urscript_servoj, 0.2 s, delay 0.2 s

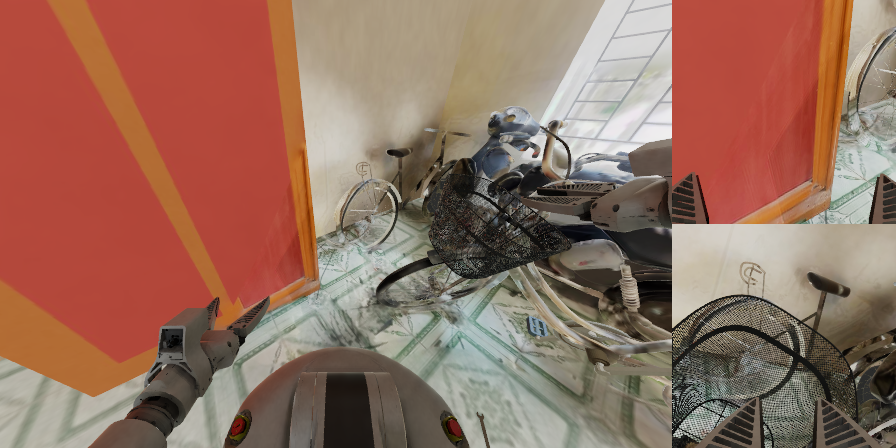R joints -74 -45 75 -147 29 -69 52, 447 -446 796, 93 12 -36, 27 -87 41, 36. L joints 127 -4 -9 -164 -6 17 -5, 339 266 546, 94 2 -35, 2 -100 0, 119. Base. Camera 39 23 978, 84 0 -54, 0 -100 0
servoj([-1.2951, -0.7908, 1.3093, -2.5623, 0.5100, -1.2024, 0.9092]) # right
rq_move(179) # right
servoj([2.2235, -0.0642, -0.1557, -2.8683, -0.1086, 0.3002, -0.0902]) # left
rq_move(2) # left
set_base([0.000, 0.000, 0.0000])

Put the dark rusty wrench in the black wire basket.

servoj([-1.4782, -0.6223, 1.6506, -2.6133, 0.5178, -1.1867, 1.0732]) # right
rq_move(178) # right
set_base([0.000, 0.000, -0.0003])
